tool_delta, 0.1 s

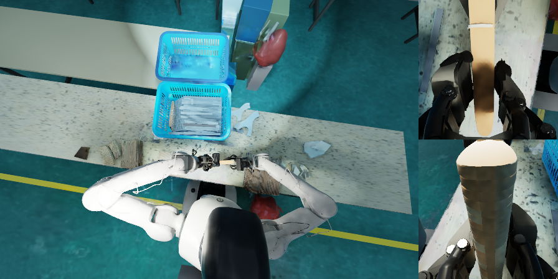R 94 858 4, -99 15 -2, -2 0 100, 22. L 25 817 2, 68 73 1, 2 0 -100, 22. Camera 1013, 0 98 18, 100 0 0

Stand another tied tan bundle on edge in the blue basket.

R500500499500500500533 L500500500500500500478
